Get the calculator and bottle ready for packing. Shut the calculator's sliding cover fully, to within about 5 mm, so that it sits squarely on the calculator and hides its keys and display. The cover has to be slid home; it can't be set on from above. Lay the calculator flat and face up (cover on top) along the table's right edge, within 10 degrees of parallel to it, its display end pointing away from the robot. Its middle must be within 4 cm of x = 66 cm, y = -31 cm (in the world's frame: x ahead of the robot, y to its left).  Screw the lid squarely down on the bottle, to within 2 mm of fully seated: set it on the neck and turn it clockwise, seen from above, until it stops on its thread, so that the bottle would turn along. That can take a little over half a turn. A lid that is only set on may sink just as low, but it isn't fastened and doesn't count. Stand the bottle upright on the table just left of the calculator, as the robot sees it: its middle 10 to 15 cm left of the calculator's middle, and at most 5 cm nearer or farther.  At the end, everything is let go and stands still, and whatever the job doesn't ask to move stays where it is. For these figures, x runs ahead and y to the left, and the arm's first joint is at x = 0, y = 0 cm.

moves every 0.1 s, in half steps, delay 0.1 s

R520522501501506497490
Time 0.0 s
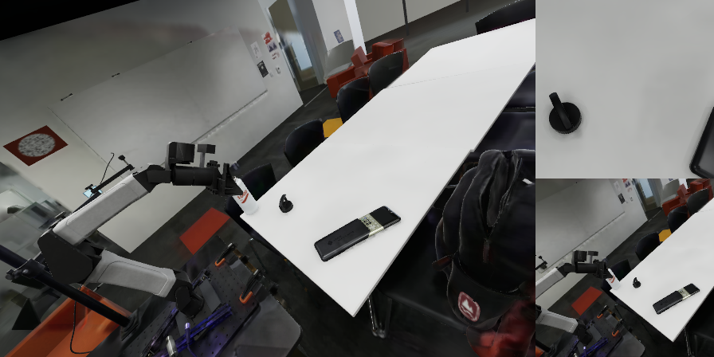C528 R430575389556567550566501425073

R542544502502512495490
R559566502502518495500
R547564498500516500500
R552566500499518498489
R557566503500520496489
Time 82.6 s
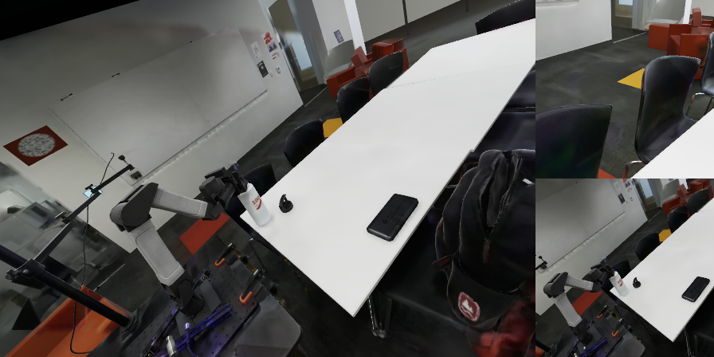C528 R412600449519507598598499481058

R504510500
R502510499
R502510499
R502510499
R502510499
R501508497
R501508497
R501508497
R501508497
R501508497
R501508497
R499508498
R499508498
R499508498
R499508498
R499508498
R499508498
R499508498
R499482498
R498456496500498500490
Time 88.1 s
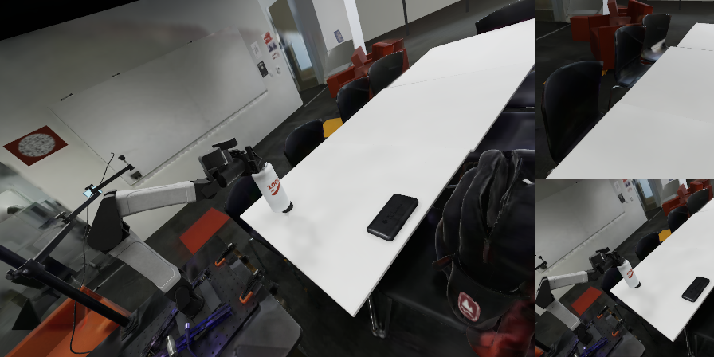C528 R451575424548514587587504451058

R579488483510514487490
R571486488509510485490
R578490485509514485490
R583492481509516485490
R576492486509514485490
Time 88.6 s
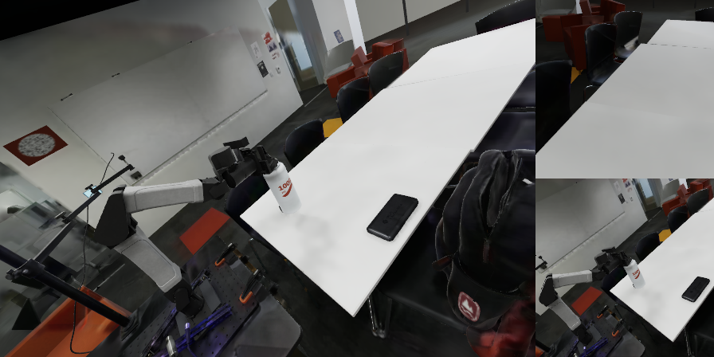C528 R463577418556515582582504443058

R585496485509516485490
R590498483507518486490
R580494489509514485490
R583498487507516484490
R586500484507516484490
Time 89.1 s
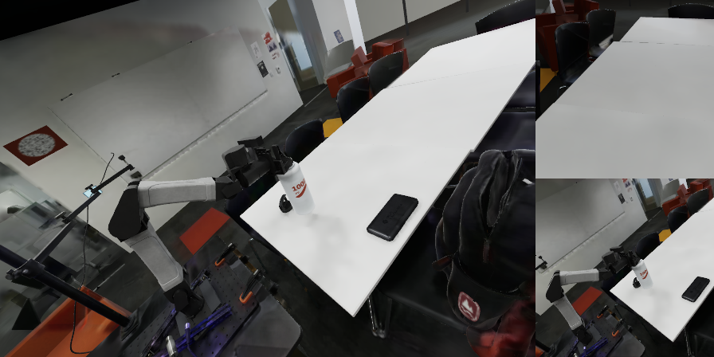C528 R477581413563515576576504436058

R576498490507514484490
R583502486507516486490
R588504483507518486490
R579500487507514486490
R582504484507516484490
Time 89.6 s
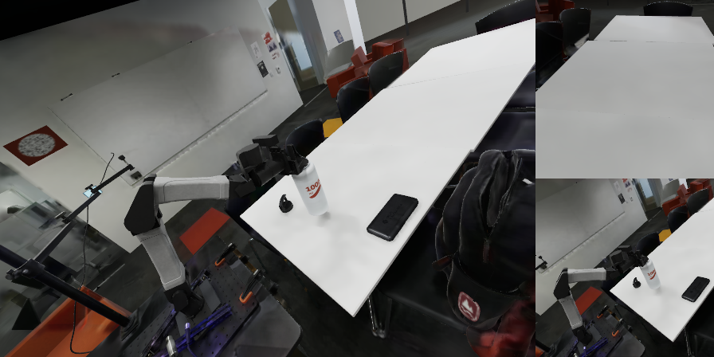C528 R490585409569516570571504429058

R586506482505518487490
R577502488505516487490
R585498485507516484490
R589496479507518484490
R579494483507516484490
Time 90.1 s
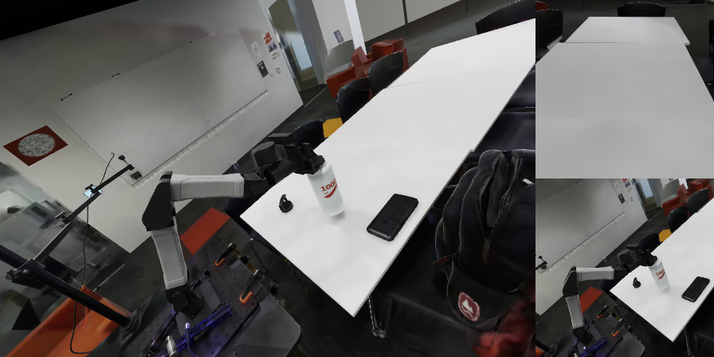C528 R503587406575515564564503423058

R577496482508516482490
R569496483508514482490
R559494491508512482490
R543504495507508484490
R527510498507506486490
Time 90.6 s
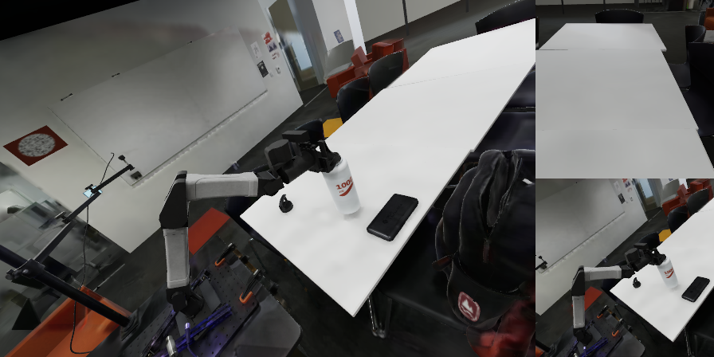C528 R514590402580513558558502419058

R520512501507504486490
R518510501507504486490
R517510499507504486490
R514514498505504487490
R514512498505504487490
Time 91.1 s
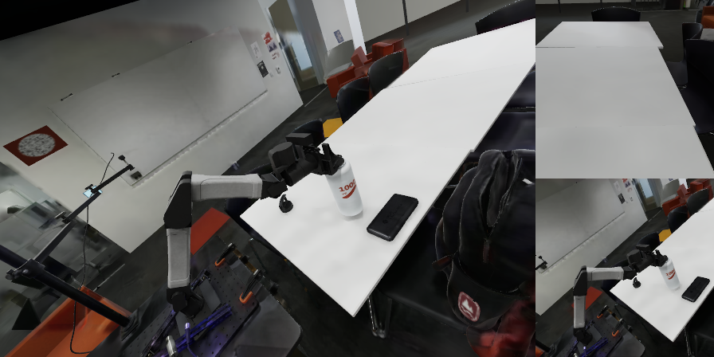C528 R516592402581513558558502418058

R514516498505504487490
R515520500505504487490
R515524500505504487490
R514520498506504489490
R512516497506504489490
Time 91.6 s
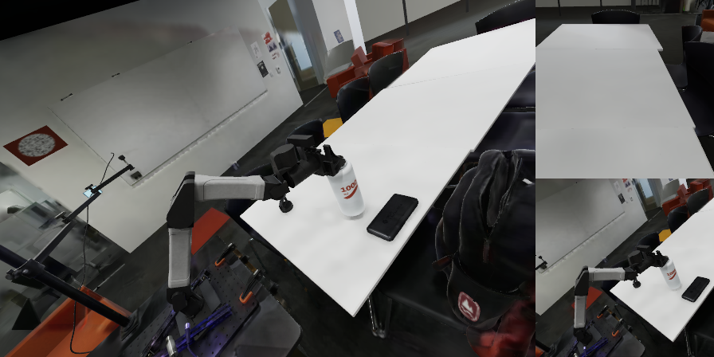C528 R517594402581512558558501418058

R510508498506504489490
R510504498505504487490
R510504498505504487490
R510506498506504489490
R507506497504504490490
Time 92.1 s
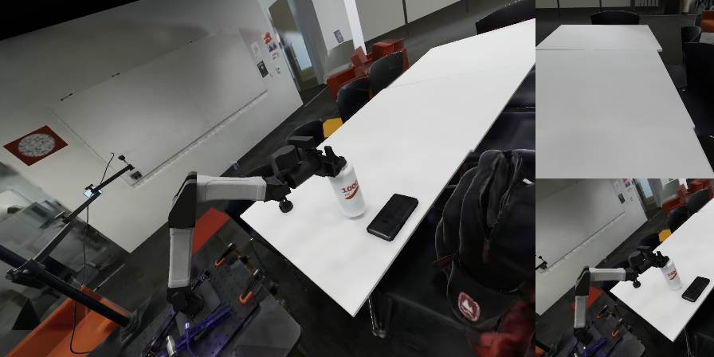C528 R517595402581511557558501418058

R506504498503502492490
R504494500503502492490
R505480502504500490490
R505472502504500490490
R503474501503500492490
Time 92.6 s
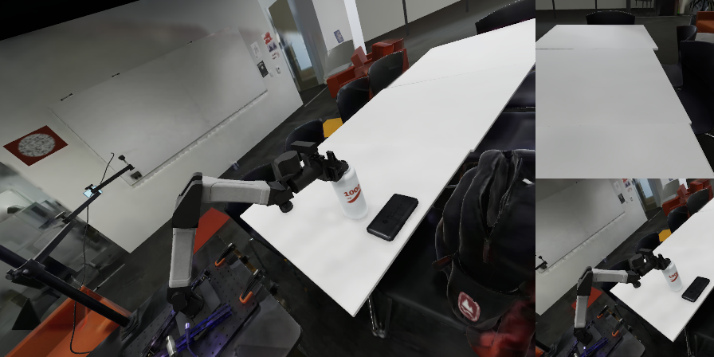C528 R518598402582509556556501417058

R501482502
R498492501
R498496501
R498496501
R498500501496500506490
R498506501492500512490
R498512501492500512490
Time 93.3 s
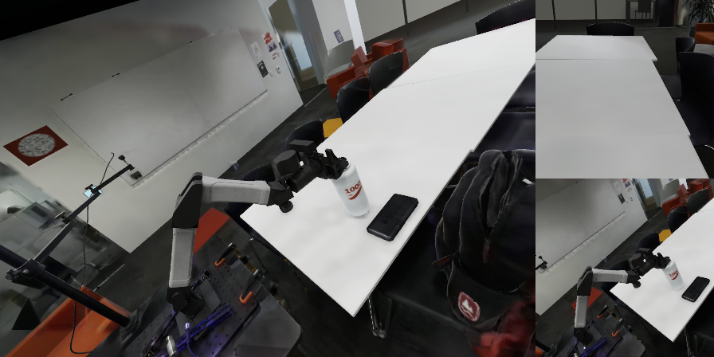C528 R518597402583507556556501417058

R500514500493498509490
R503508501
R503506503
R505508502
R506510504
R506514504
R505518502
R505518502
R505516502
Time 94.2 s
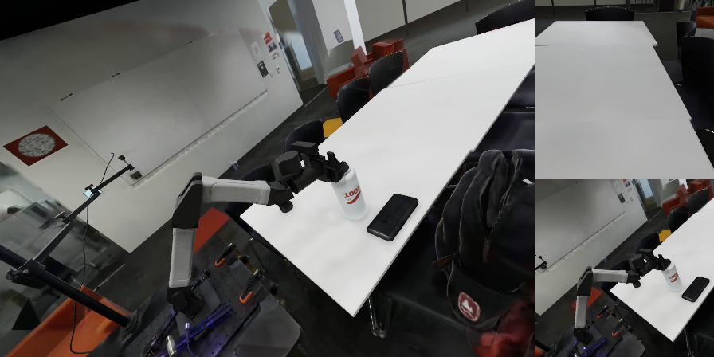C528 R517600402582512556556502417058

R505516502497498499517
R503516503497500499517
R503516503497500499516
R499538503495498509500
R490574497489498522500
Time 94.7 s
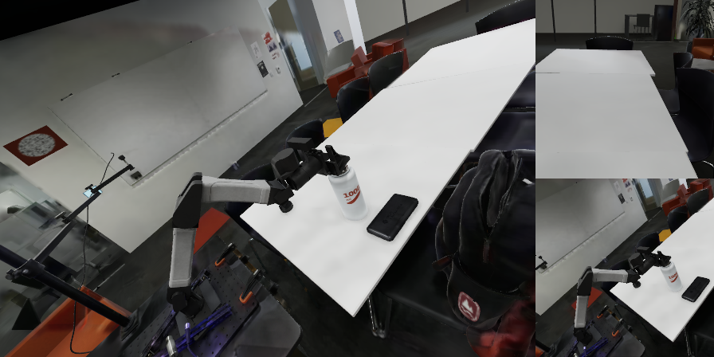C528 R520591402583499556556499417074

R488590496487498527500
R488590496488500529500
R488588496488500529500
R486552497489500526500
R485510495490500523500
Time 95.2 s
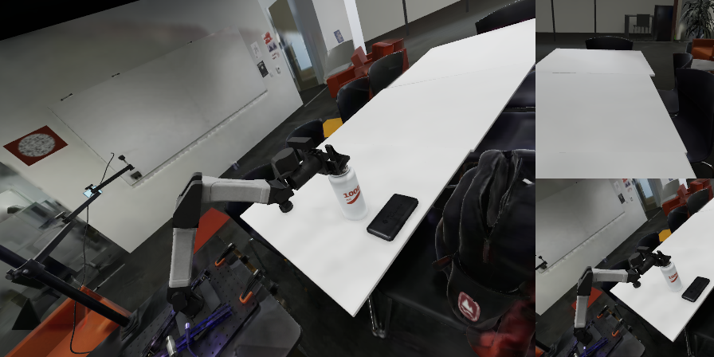C528 R520593402583502556556499417074

R474466489493500516500
R463420485497500508500
R445396482500498500500
R430398481501496497500
R421448491499490498500
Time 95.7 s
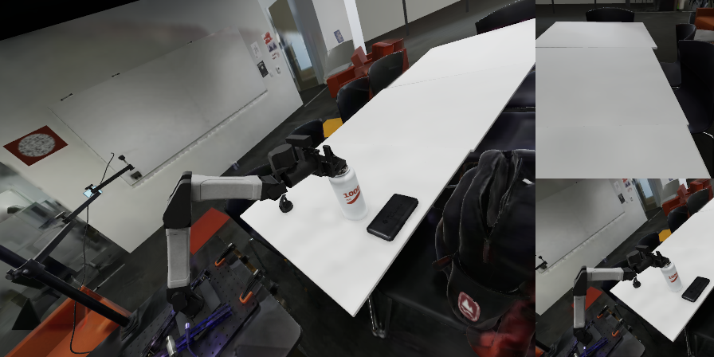C528 R514590400582512556556500417074

R419500503495486504500
R419540514494482507500
R419550518494480507500
R437516521497482499500
R437492526501482493500
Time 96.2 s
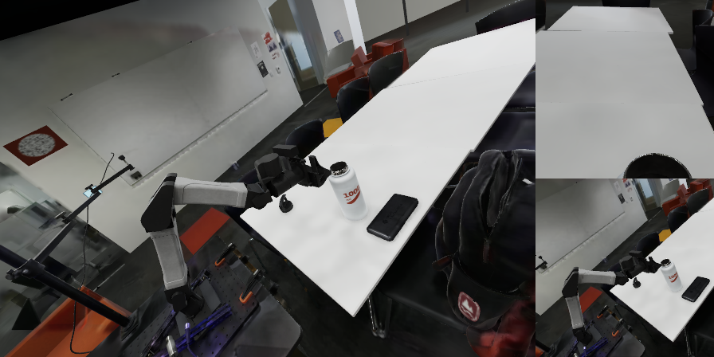C528 R500598399577519561562501421074

R438476528504480488500
R443470523504484488500
R437484526503482490500
R433494527501480491500
R434498523500480494500
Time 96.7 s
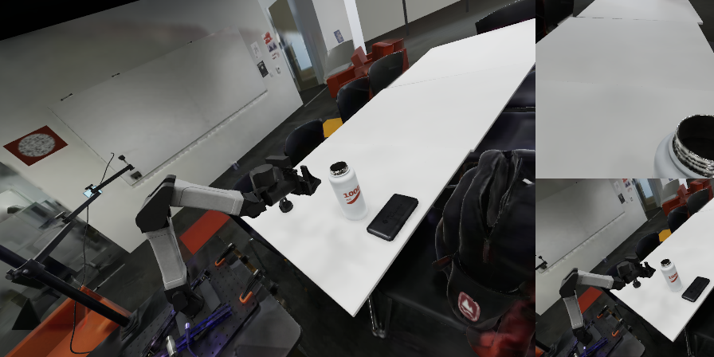C528 R489604402571520568569500428074

R433504525500480494500
R429504527500480494500
R426504526500478494500
R423506529500478494500
R425506528500478494500
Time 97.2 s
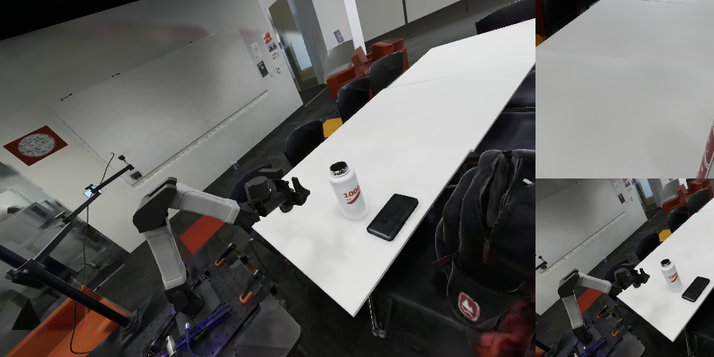C528 R475613405561525575577500436074

R425508528500478494500
R446494522501482493500
R446494522501482493500
R444500523502482495500
R428514525500480496500
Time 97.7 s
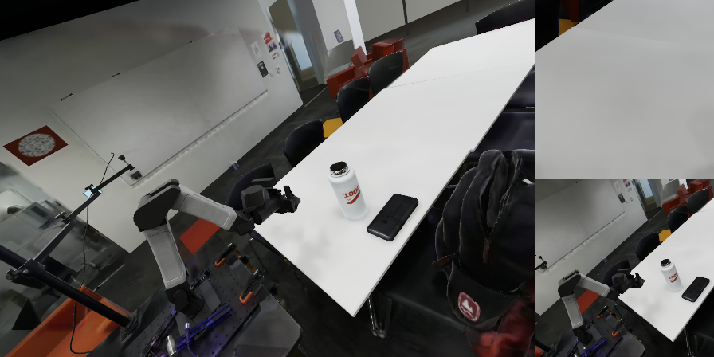C528 R464620409553528580583500445074

R442506522501484497500
R442510522499484498500
R444516521499482498500
R434526523497482499500
R443524519498484501500
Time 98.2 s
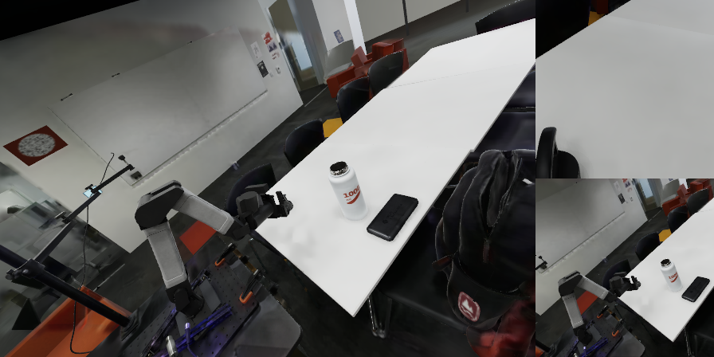C528 R451626412543530585589500455074

R449526517498486501500
R458522513498488501500
R461522511498488501500
R464520513498490501500
R468516511498490501500
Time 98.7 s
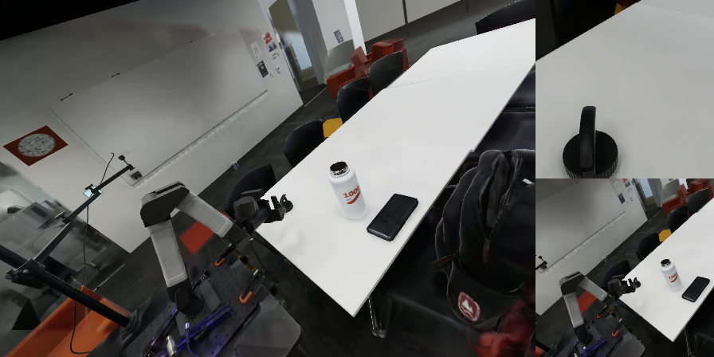C528 R442631415536532587592500462074

R471512510499492503500
R475510508499494503500
R476510505499494503500
R476512505499494503500
R476514505499494503500
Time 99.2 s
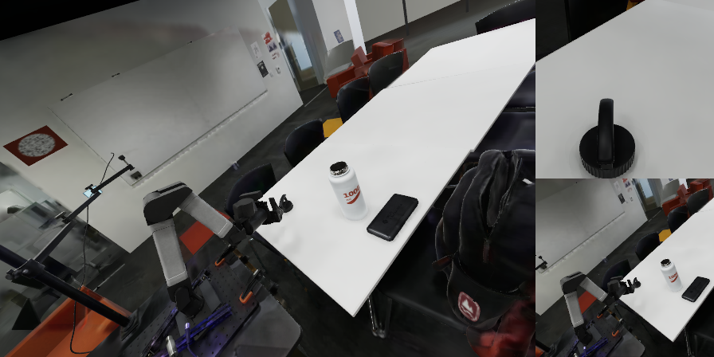C528 R439633416533533588594500465074

R480510504
R484506504
R488502503
R490500502
R490500502
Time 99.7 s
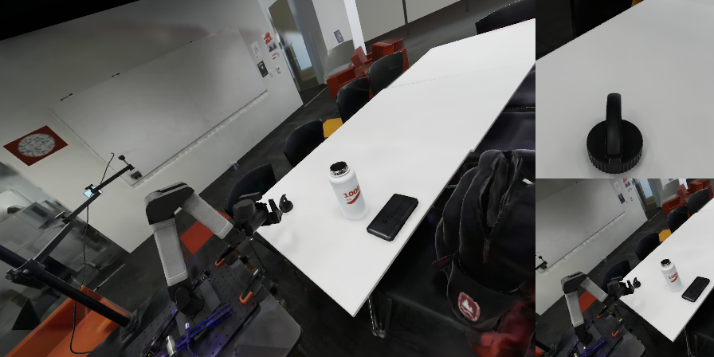C528 R437635417532534589594500466074

R490502502
R490502502
R494500502
hold
hold
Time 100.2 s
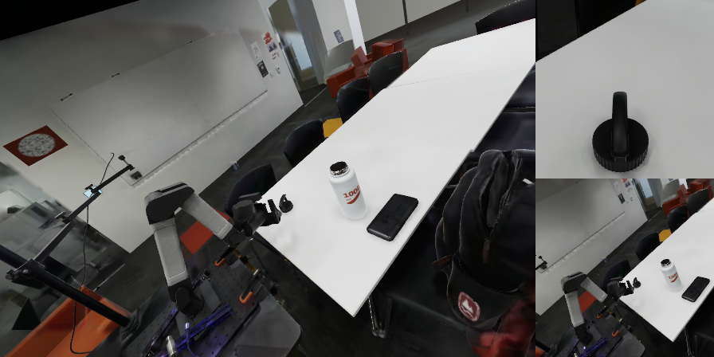C528 R436635417530534589595501468074

hold
R509516522499502503489
R516536545498504505489
R520538548498506505500
R523536557497506503494
R528528564499506503490
